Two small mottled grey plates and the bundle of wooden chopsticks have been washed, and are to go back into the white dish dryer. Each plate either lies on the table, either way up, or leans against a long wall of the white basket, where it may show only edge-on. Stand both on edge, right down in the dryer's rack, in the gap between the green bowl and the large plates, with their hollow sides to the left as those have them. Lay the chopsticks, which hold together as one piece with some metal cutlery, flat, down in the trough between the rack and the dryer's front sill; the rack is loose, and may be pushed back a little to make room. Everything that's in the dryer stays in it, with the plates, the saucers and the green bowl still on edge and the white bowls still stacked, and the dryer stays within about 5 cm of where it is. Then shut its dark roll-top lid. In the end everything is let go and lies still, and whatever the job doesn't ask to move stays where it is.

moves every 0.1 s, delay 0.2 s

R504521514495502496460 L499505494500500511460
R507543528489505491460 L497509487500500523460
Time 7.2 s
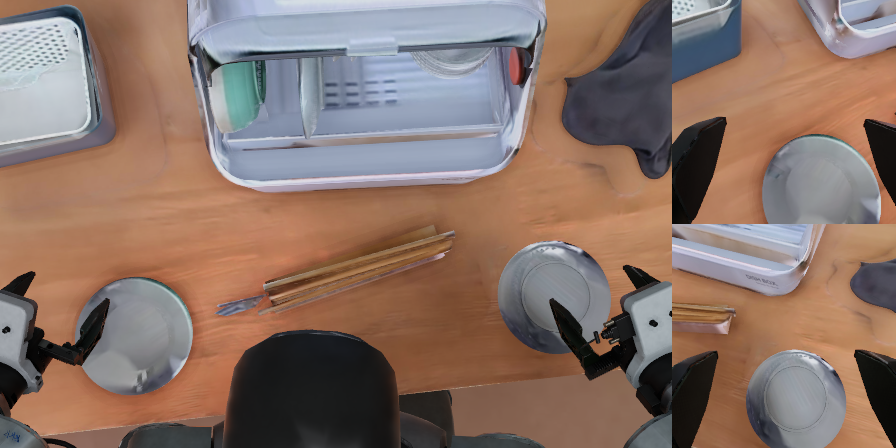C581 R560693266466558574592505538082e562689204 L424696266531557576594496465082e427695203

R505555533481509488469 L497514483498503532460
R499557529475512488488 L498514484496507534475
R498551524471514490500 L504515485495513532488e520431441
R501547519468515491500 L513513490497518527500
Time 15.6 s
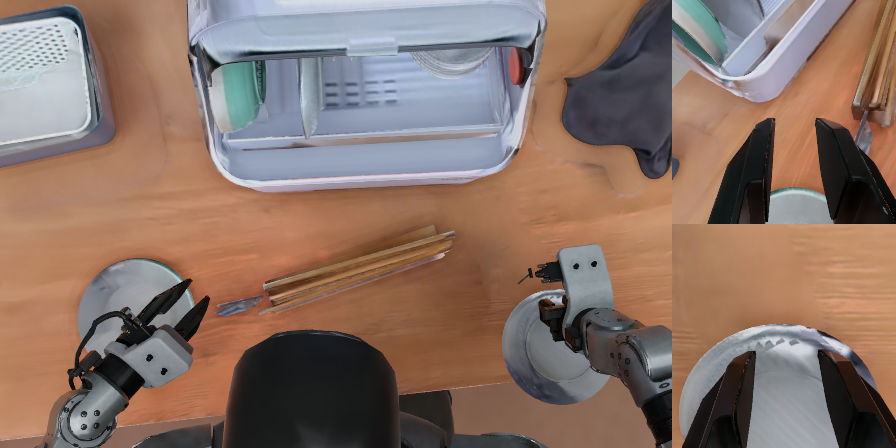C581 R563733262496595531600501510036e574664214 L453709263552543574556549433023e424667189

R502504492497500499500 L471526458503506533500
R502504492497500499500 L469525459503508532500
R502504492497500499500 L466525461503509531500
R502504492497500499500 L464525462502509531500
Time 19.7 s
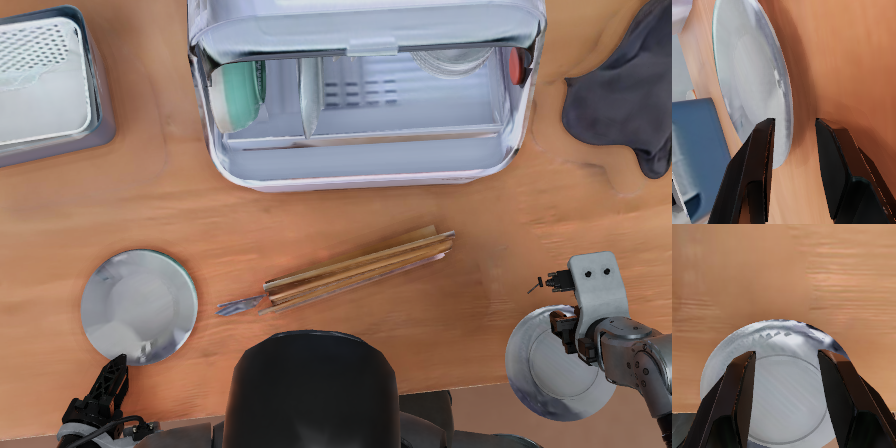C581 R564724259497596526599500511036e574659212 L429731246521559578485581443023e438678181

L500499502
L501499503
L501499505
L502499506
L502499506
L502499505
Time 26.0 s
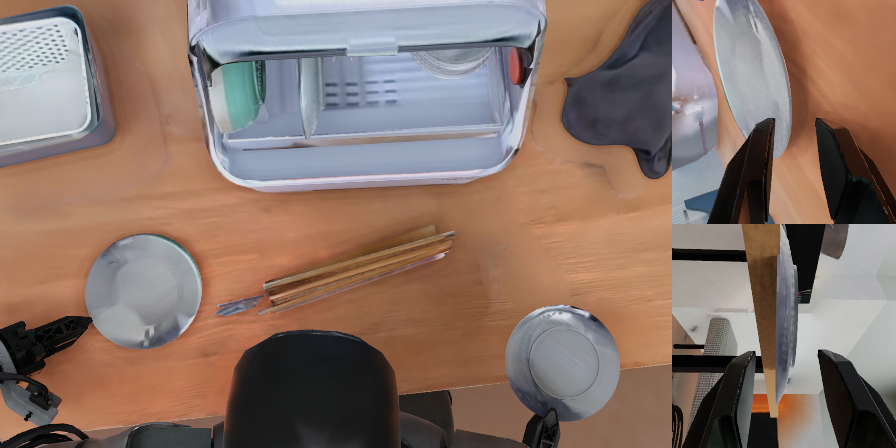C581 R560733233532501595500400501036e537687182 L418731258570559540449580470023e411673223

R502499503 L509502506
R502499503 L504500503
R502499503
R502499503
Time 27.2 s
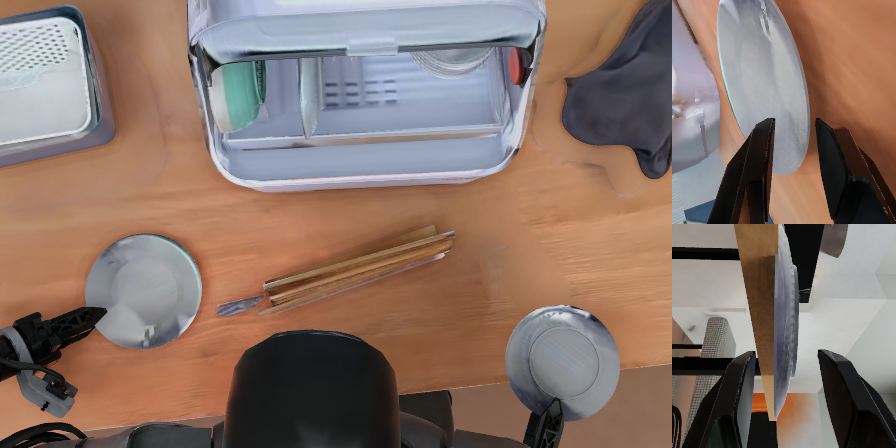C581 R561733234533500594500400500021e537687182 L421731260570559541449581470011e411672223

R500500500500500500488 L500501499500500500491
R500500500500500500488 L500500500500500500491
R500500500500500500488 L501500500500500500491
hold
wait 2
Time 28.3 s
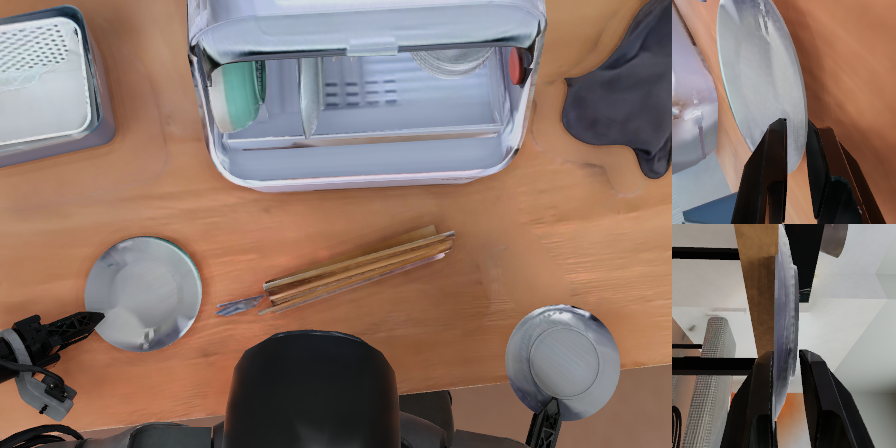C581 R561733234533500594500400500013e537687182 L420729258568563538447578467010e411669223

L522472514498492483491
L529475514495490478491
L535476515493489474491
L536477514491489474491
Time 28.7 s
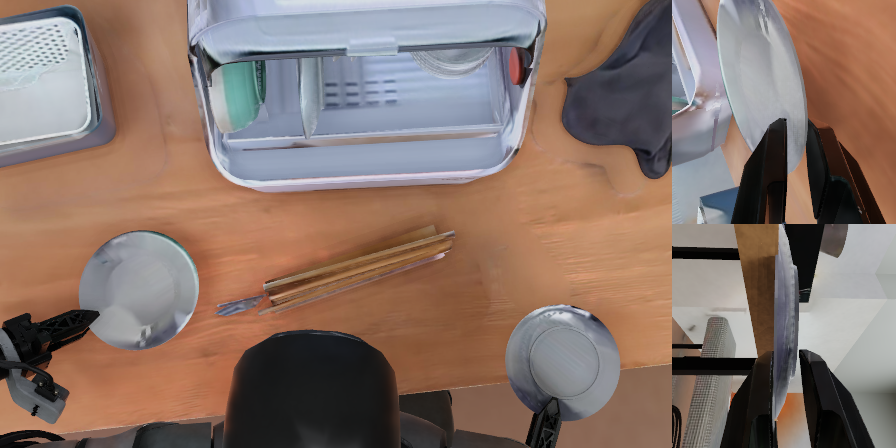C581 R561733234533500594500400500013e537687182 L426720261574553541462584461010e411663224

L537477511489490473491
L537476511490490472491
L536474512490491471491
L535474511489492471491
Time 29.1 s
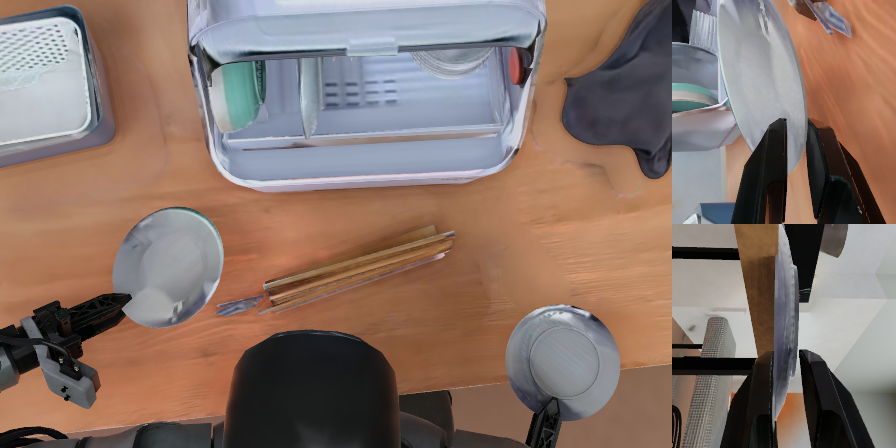C581 R561733234533500594500400500013e537687182 L438713265582537545491584447010e411663225

L535473511488493471491
L534474509486494472491
L533475510485494473491
L532475511483493473491
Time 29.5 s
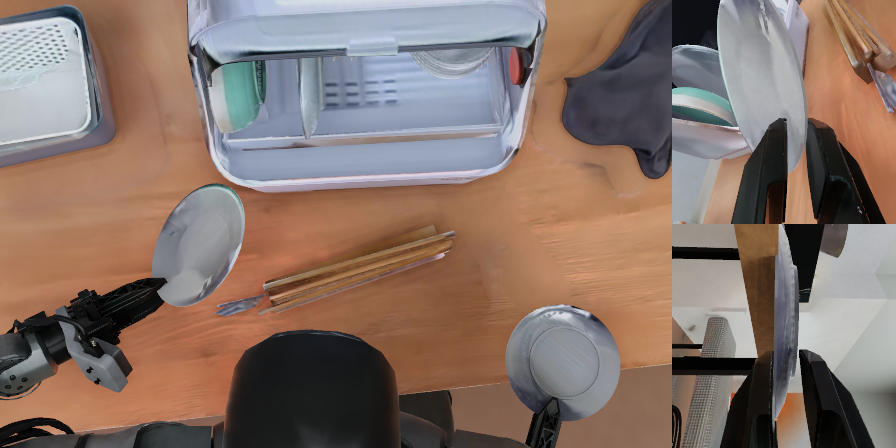C581 R561733234533500594500400500013e537687182 L450705268586518547520574435010e411664226

L529477512481492475491
L527479514479492477491
L525481515479491479491
L525482515478490481491
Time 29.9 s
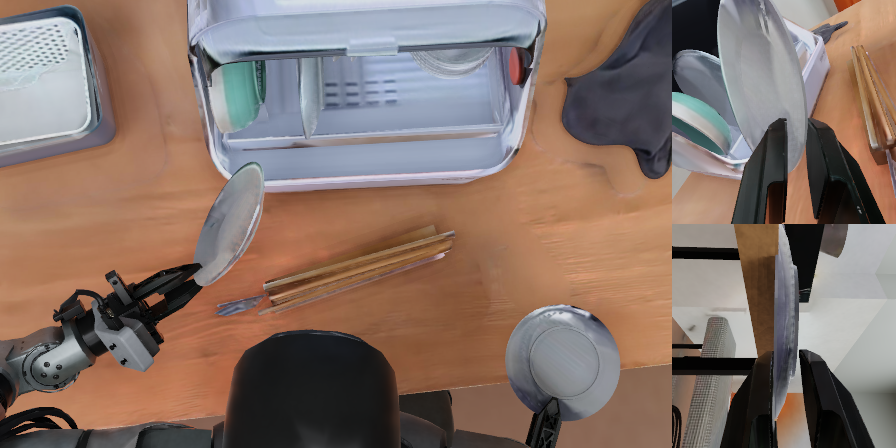C581 R561733234533500594500400500013e537687182 L460699271586507551540553425010e411662228

L524484515477489483491
L523484515477489483491
L523485515478488484491
L523485515478488485491
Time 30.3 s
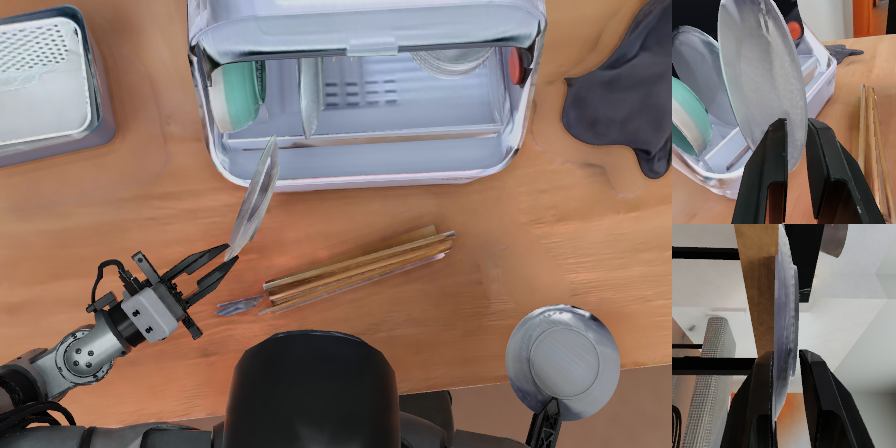C581 R561733234533500594500400500013e537687182 L469694277579507561559518421010e412658230

L516488510486492490491
L509492504494497494491
L503494500
L503493500502501498491
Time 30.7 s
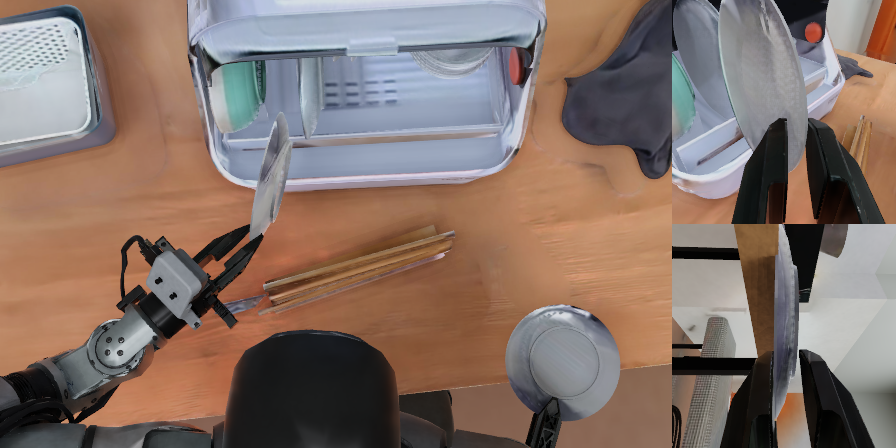C581 R561733234533500594500400500013e537687182 L474691280573513567568496427010e412657231

L503492500502501498491
L503492500502500497491
L503493500502500497491
L502495500
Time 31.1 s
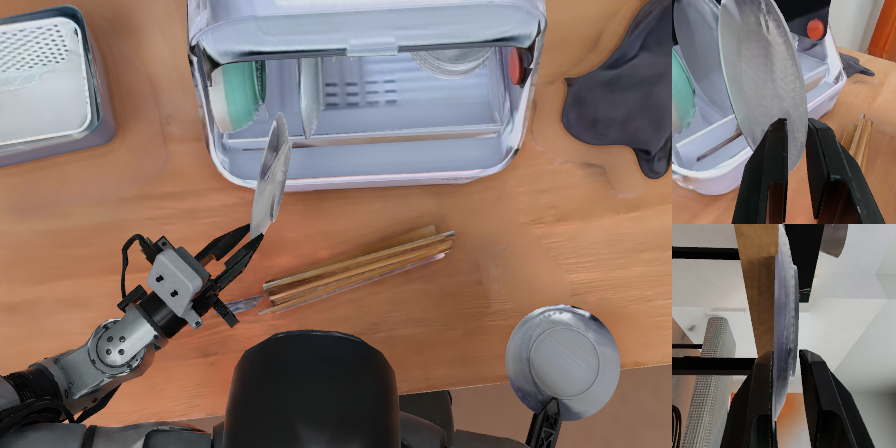C581 R561733234533500594500400500013e537687182 L474691280573513568569495427010e412656231

L502497499
L501499499
hold
hold
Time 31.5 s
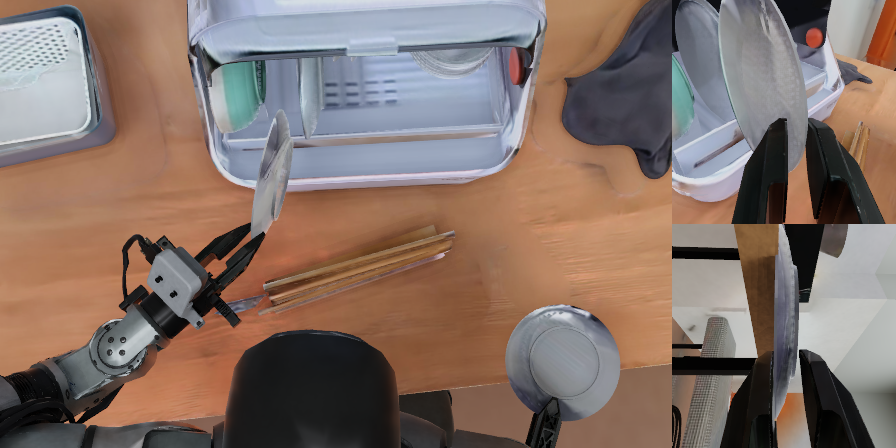C581 R561733234533500594500400500013e537687182 L474690280573511568569494428010e412657231

hold
hold
L501499513498497500491
L503498525495494501491
L503500533492492501491
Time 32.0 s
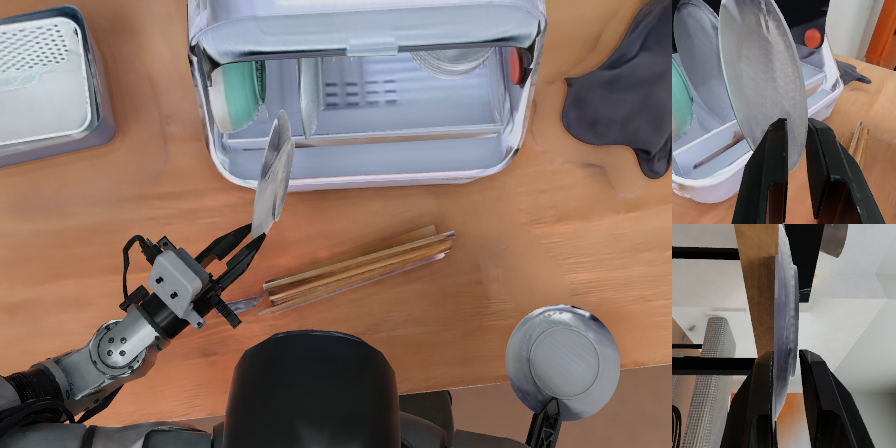C581 R561733234533500594500400500013e537687182 L475689281573510568569495427010e412658231

L502504533490492501491
L501507534489491501491
L499509535488491502491
L499511534488492503491
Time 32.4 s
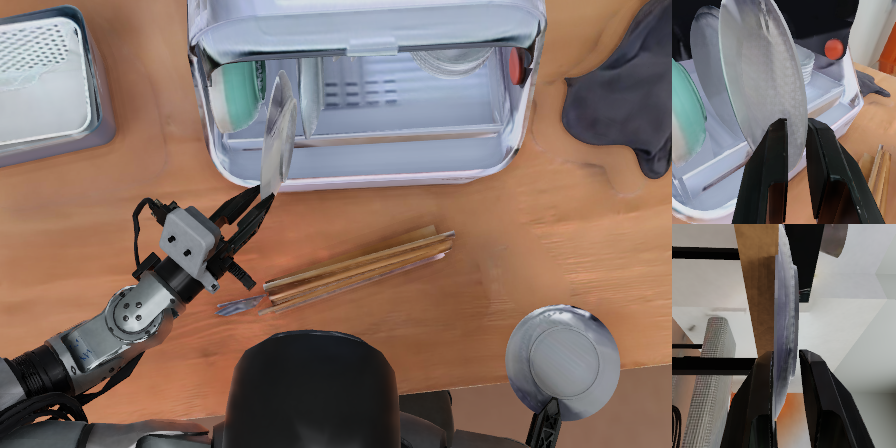C581 R561733234533500594500400500013e537687182 L477687294566513574575490435010e412666233

L498512533489492503491
R501488502 L498515532490493502491
R501477505 L498518531490493502491
R501466515501499501490 L499519529492494501491
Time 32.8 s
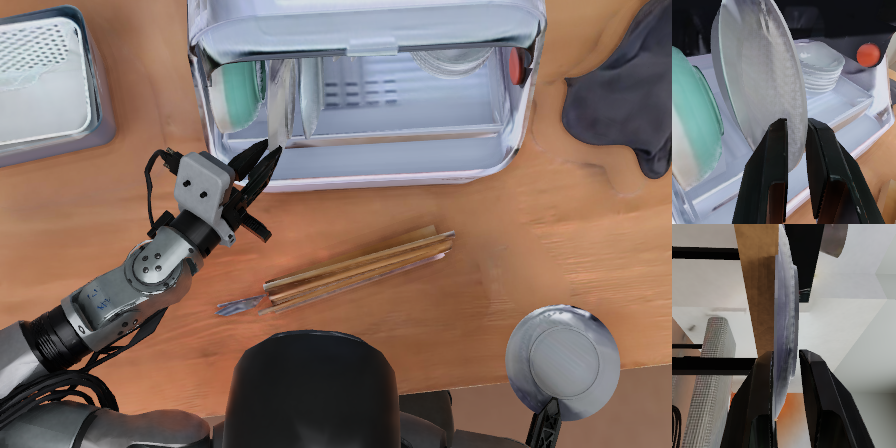C581 R561733234533501594500400501013e538685181 L479689306559522577580485443010e415674241

R501462525502498502490 L500519526493495501491
R497468524504492505490 L501519523495496501491
R492476519505487509490e513486499 L502517521496497502491
R485485511504481514490e520489503 L502516517496498501491
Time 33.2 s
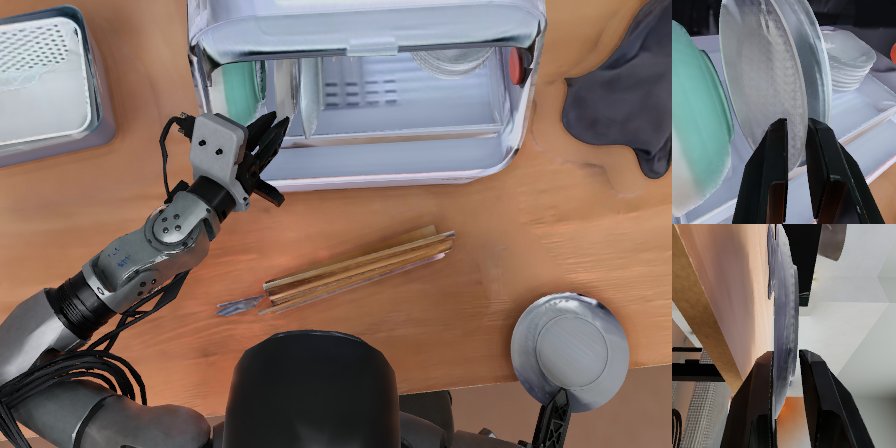C581 R561722240529502596502400501013e540678178 L480696315555529578584480449010e419680248

R482488506504478516490 L502516513495499501491
R481490505504476517490 L503515510495500501491
R482491504503477518490 L504514508495501500491
R480491504502476519490 L503508505496501500491
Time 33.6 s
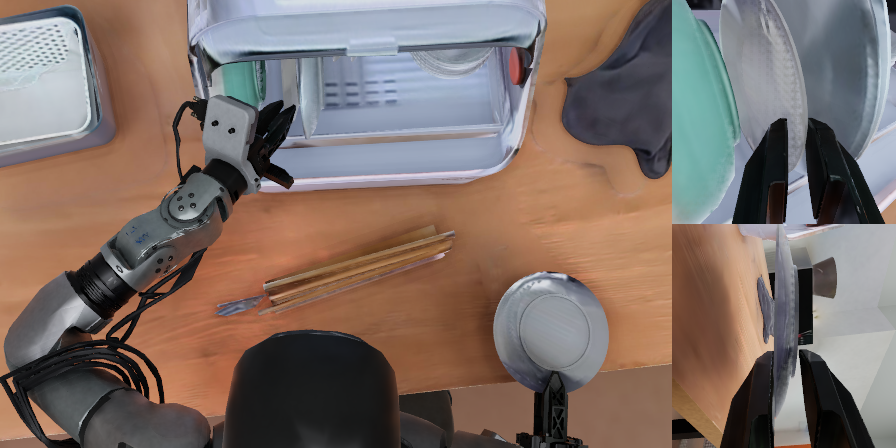C581 R555718243502501600519402501013e548674180 L481703319553534578585477452010e423683251

R480490504501476519490 L502507501497501501491
R480490505500476519490 L502507498497501502514e503505500
R479489506499476518490 L501506497497501501510
R478489508497476518490 L501504498498501501507
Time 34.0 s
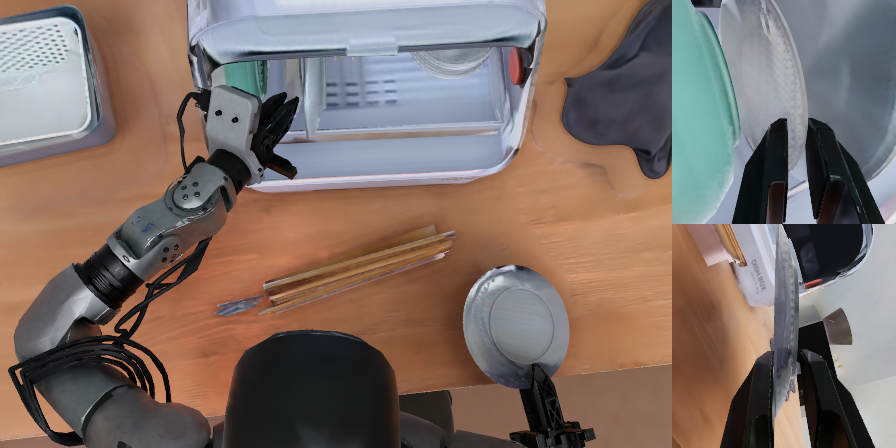C581 R548715246471497596538408508013e558674187 L482703321553535577585476453012e425684253

R477489508496476518490 L499497501
R477488510494476518490 L499491495
R477487512493476517490 L497486489
R476486515491475516490 L492486479
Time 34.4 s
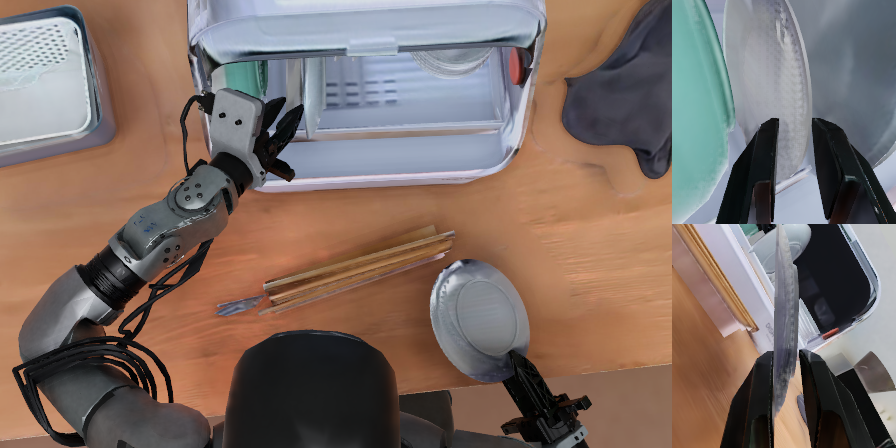C581 R540711249444491582551417525013e565675196 L482704320553537576585477452019e424684251

R475485517490476516490 L488492472499501497500
R474484519488477516490 L487487469501501488500
R473483521486478516490 L489478469505502479500
R471481525483478516490 L483472470510501473500
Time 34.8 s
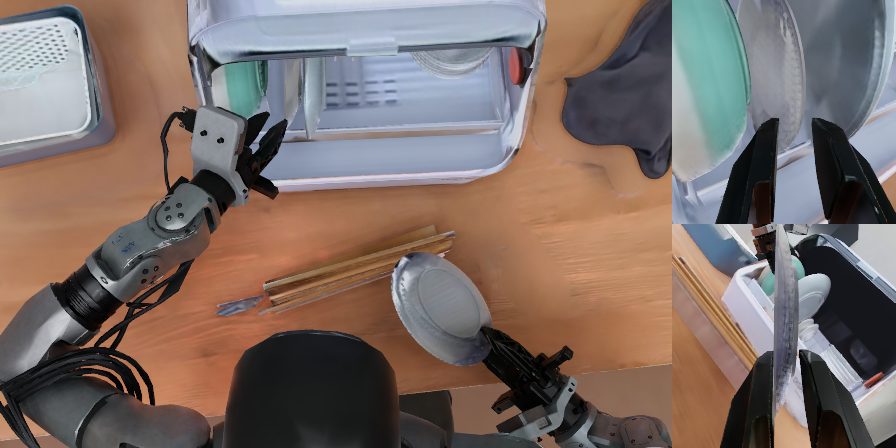C581 R530707256423487562552430550013e570677210 L476702312553536576585475453019e418681244

R469479528482479515490 L477468472514499471500
R466478533478483515490 L463472475518497479500e493493453
R463479535476486514490 L452477477521495488500e497493455
R460481538474494513490 L444487475521497503500
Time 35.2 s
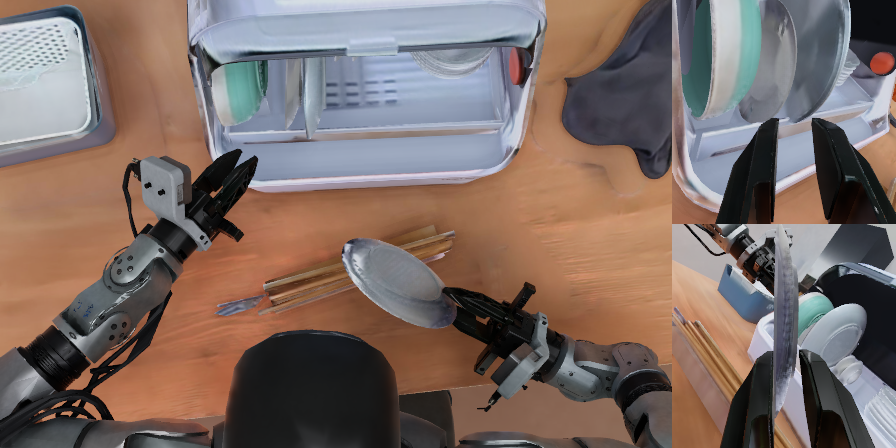C581 R518699267411482541544449574013e571677228 L467697301560512579574453452019e413677228

R459485539473501512490 L443493474520500513500
R459489536476512511490 L447496466516507519500
R458489532481520510490 L451497460512512521500
R462489524489525509490 L456495454509516522500
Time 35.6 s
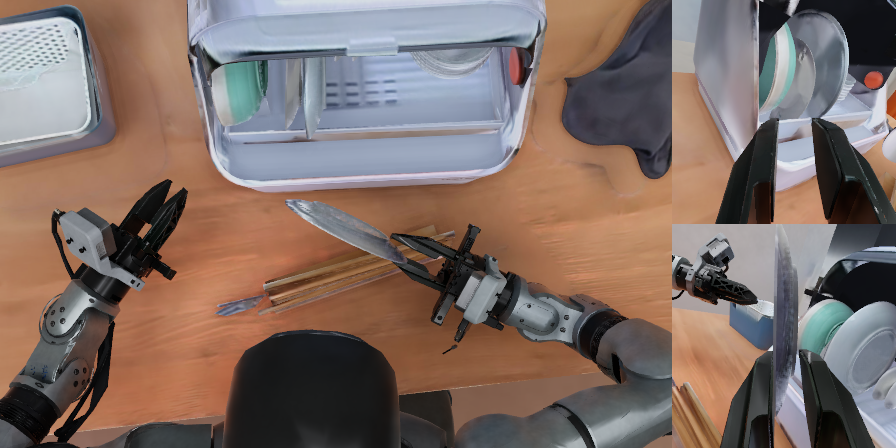C581 R504694281413480545549481585013e567676242 L447696291559500581577470444019e412671215

R466486519496528508490e483529505 L457493452507517521500e506489477
R472487512502529506490e477537502 L471495469504511513500e505497484
R476486509506529505490 L485499486500504506500
R480485508510529504490 L496503495
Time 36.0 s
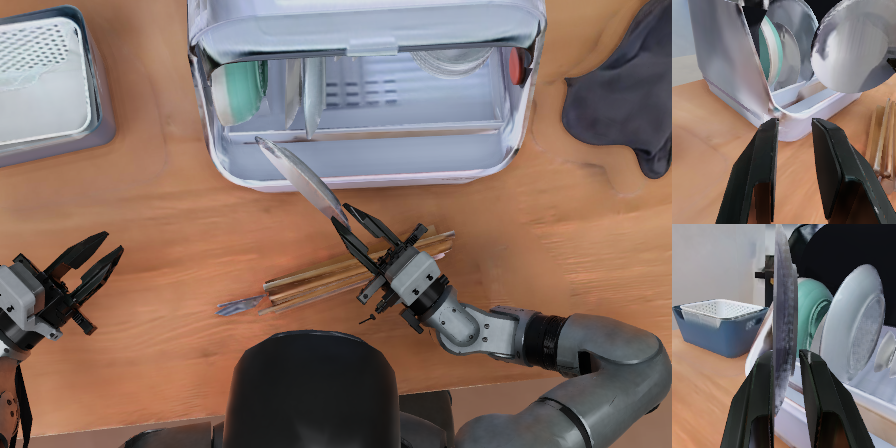C581 R492696287436483575576499565013e561685245 L432693276573507568569495428019e412666209

R483487506511530504490 L497504497
R485490505512531503490 L497505497497499500500
R486491504512532503490 L497505497497499500500
R493491504510521501490e463517487 L497504497
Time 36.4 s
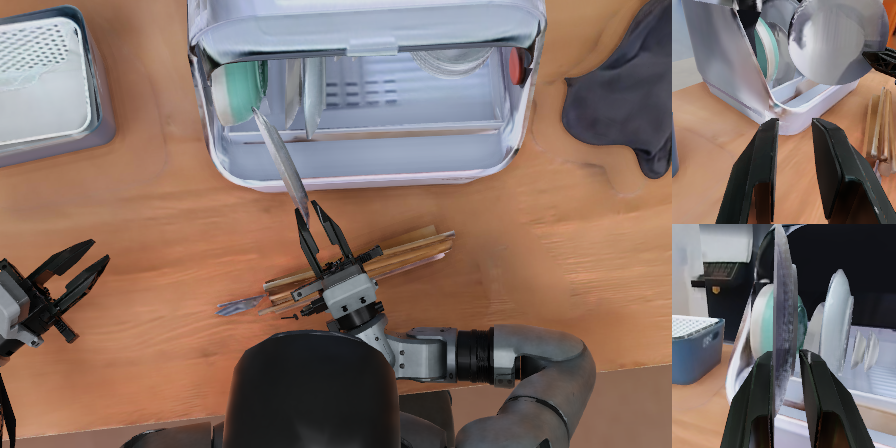C581 R483695288467475591594500534013e547698244 L432693276574508567567496426019e413666208

R499490504507510500490e485508491 L498502498
R503489504506503500490
R497486502506499502490
R497487501505499503490
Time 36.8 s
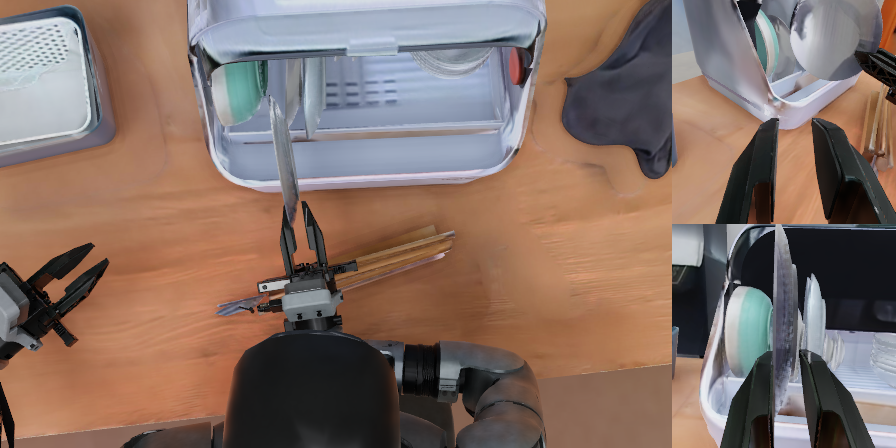C581 R483696289484471594599497515013e537703241 L432694275574510567568494427019e413665208

R497487501504499503490
R498490501503499502490
R499494500
R499497500
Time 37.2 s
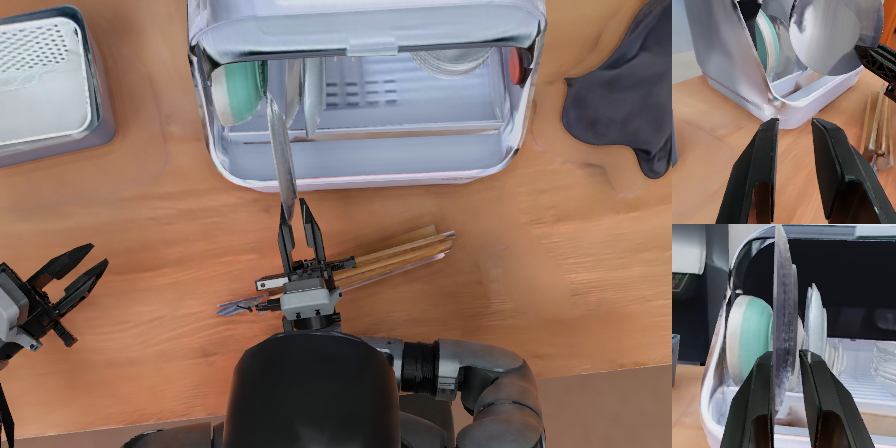C581 R482693290484467593599498516013e536703241 L432694275573510567568494427019e413665208

hold
hold
hold
hold
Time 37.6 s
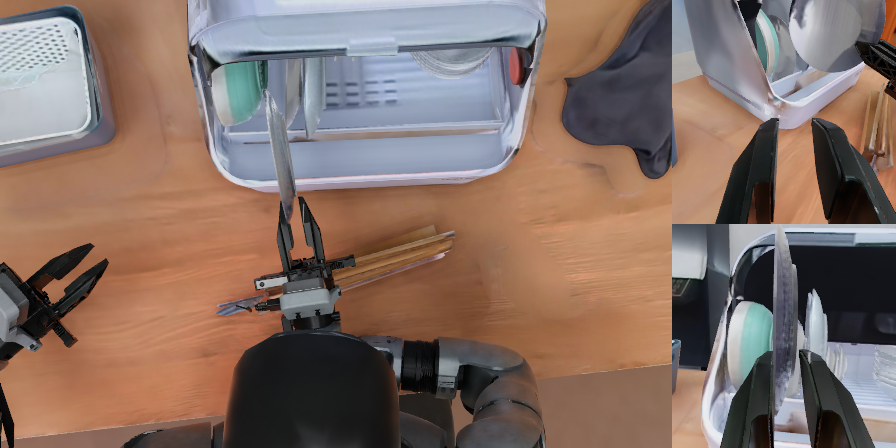C581 R482693290484467593599498516013e535703242 L432694275573510567568494427019e413665208

R497499506498503500490
R493499512497507500490
R492502517496509499490
R494505519496510497490e478503495
R496506519497510497490e480503494
R496504518498509497490
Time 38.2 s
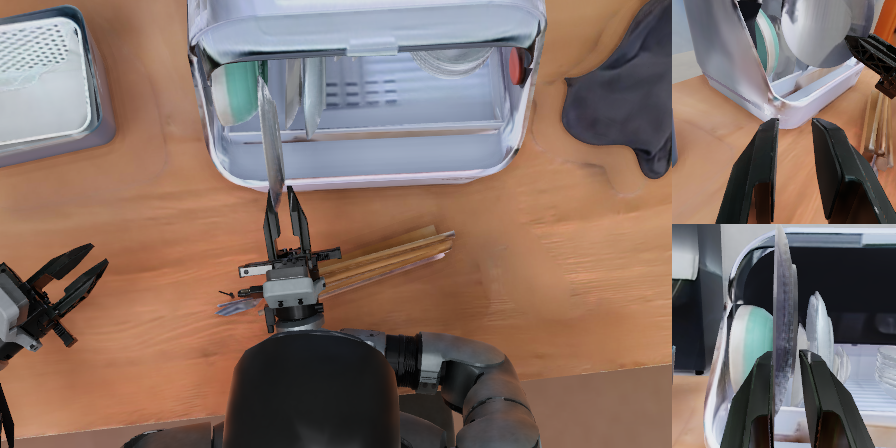C581 R479691294492469595600500509013e529703242 L432694275573510567568494427019e413665208

R498503512499506497490
R500503505500503498490
R500503501
hold
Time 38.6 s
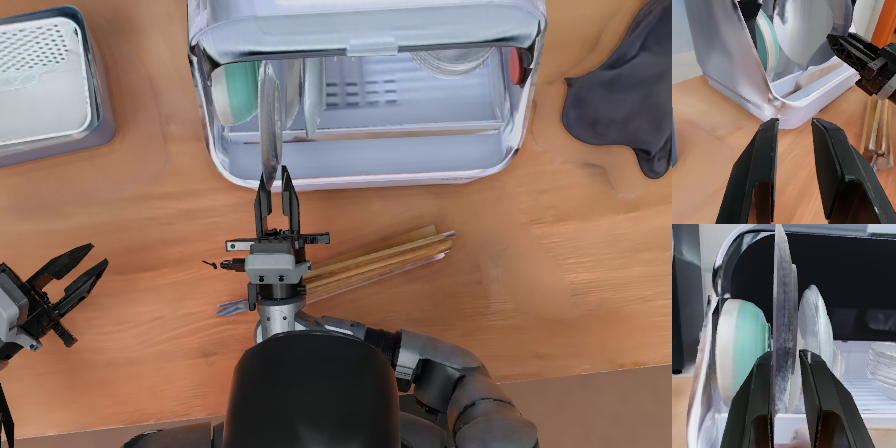C581 R478692299498471596600497501013e524704242 L431694275573510567568494427019e413665208

hold
hold
hold
R498499506497501499490
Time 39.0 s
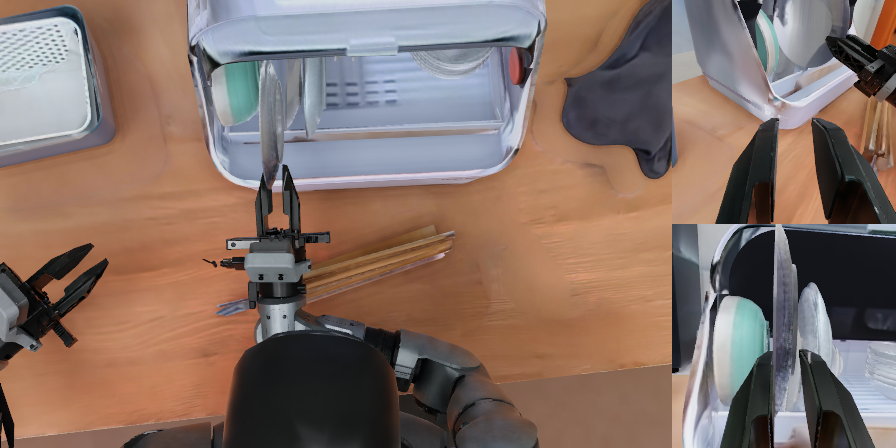C581 R478693299499471596600497500013e524703242 L431694275573510567568494427019e413665208

R497498513495501499490
R497498519491502498490
R498499520489502498490
R498499521487502498490
R499500522486501499490
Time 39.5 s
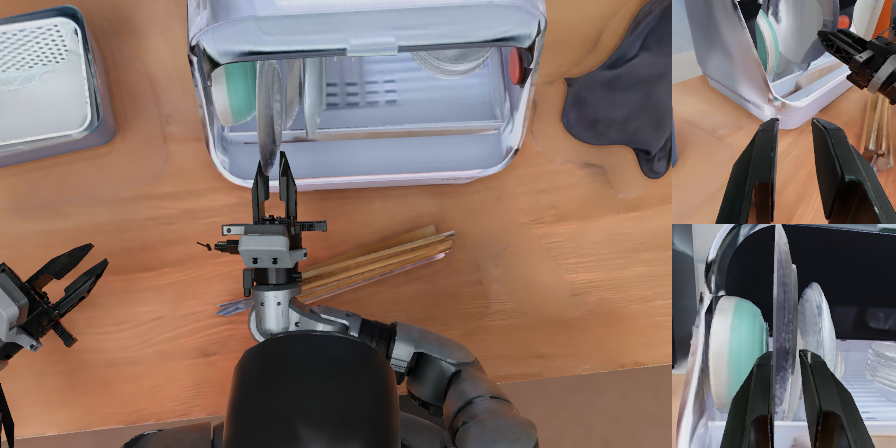C581 R477691304501477597600496498013e522702244 L431694275573510567568494427019e413665208

R499501522485501499490
R499503521485501499490e489494505
R499509520484500499490e488494503
R500514520484500500490
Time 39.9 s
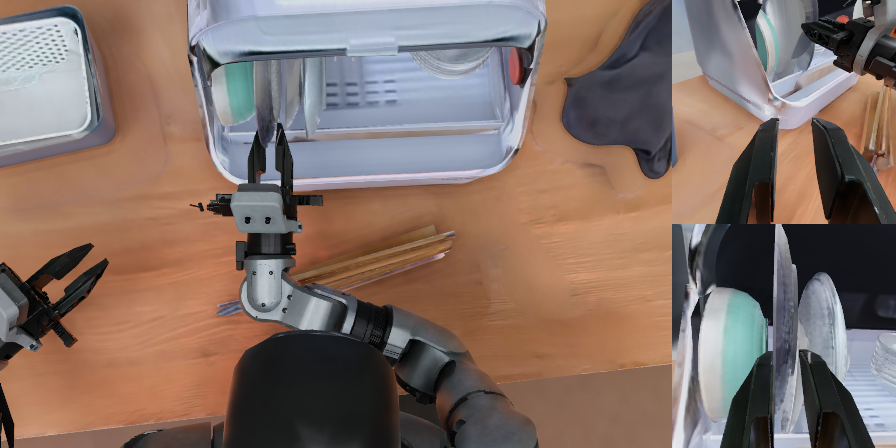C581 R477690311502493600600495497013e519700247 L431694275573510567568494427019e413665208

R500519519484501501490
R499522516484500502490
R499524513486500503490
R499524511488499504490
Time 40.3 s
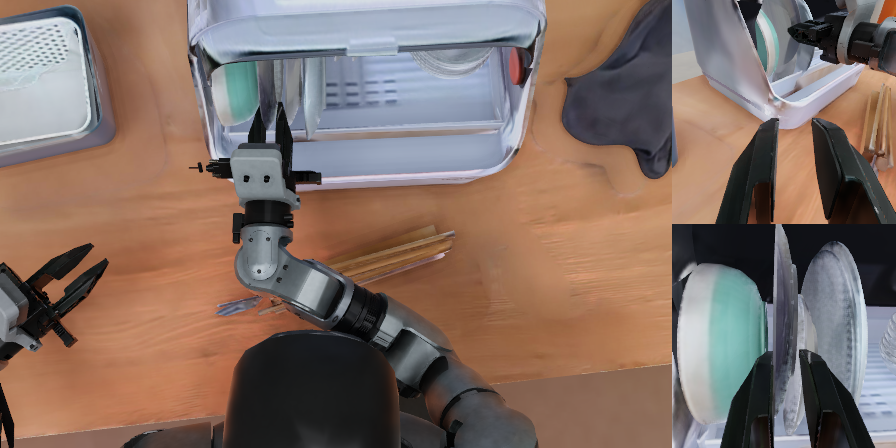C581 R476696318503512599600497498013e515698249 L431694275573510567568494427019e413665208

R499521509490499504490
R499517507492499504490
R498515505493499504490
R498515505494499504490
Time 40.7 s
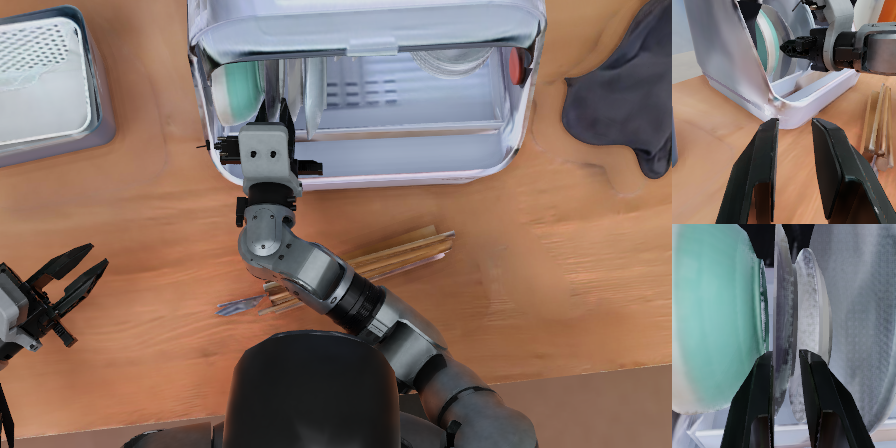C581 R477704321502525597600500498013e514697250 L431694275573510567568494427019e413665208

R498510503496499503490
R499508501497499501490
R500507499497499499514
R499507498497499499508
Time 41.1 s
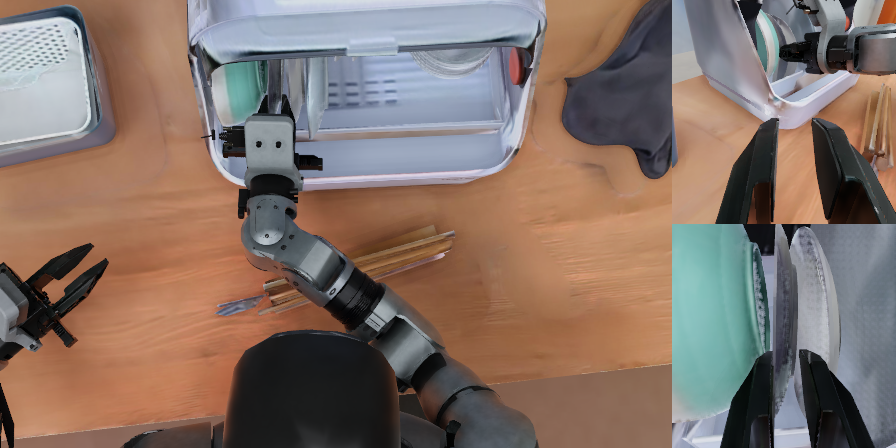C581 R477705323501527596600505497013e513696250 L431694275573510567568494427019e413665208

R500506499
R500504499
R500503499
R500502499
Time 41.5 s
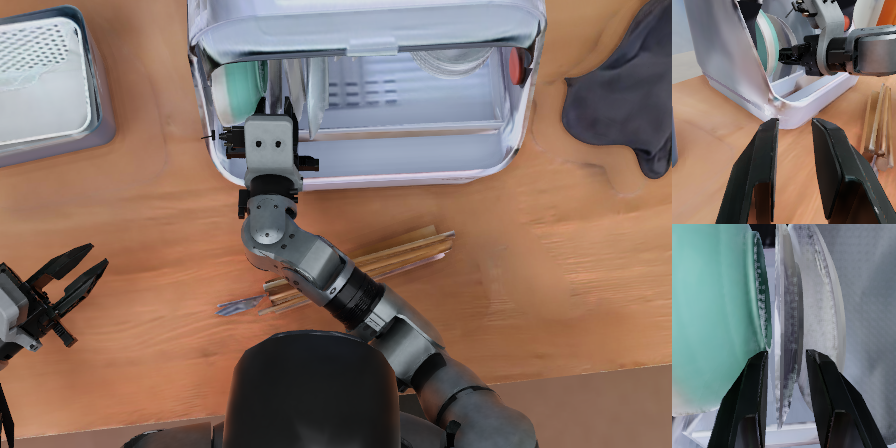C581 R477707322500529596600505498021e513696250 L431694275573510567568494427019e413665208

R500497495502500500500
R501491490505500500500
R500491492505500500500e503504496 Le500500500
R499487489508497500500
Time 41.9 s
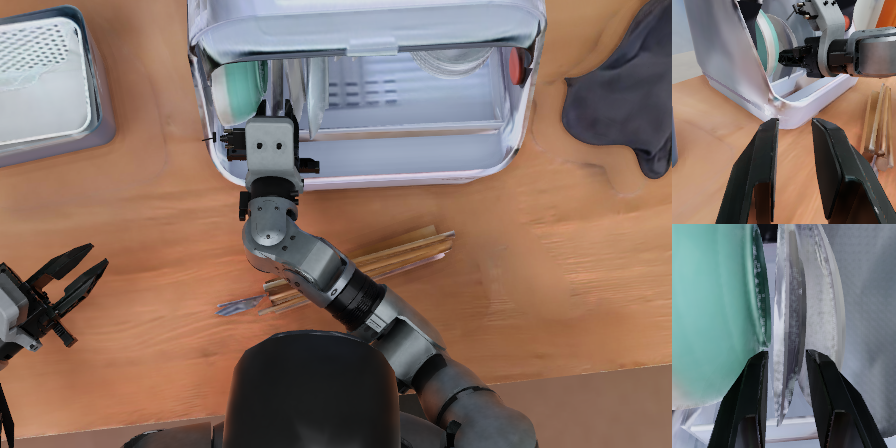C581 R477707321501529596600505498021e514697249 L431694275573510567568494427019e413665208

R500486484510494501500
R502484475511486502500
R501483470511480503500
R503485471507475498479
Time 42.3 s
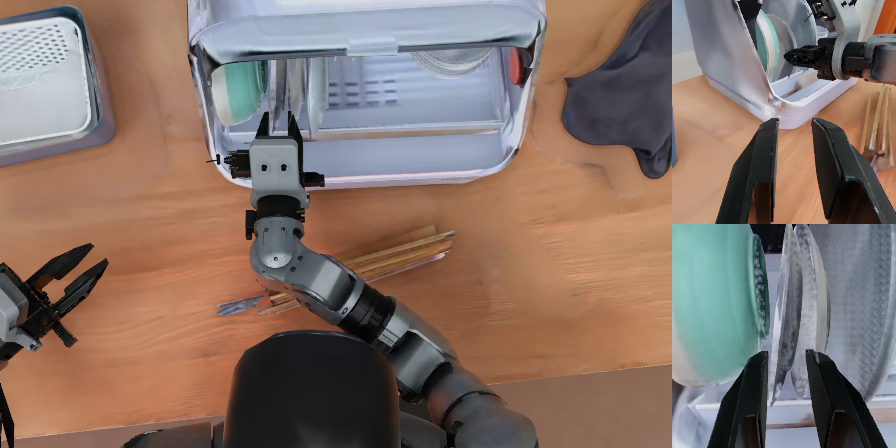C581 R478704316494520598600504505021e521700246 L431694275573510567568494427019e413665208

R502486474504472494479
R506488481501472487493
R508492484499473483500
R512493488499475481500
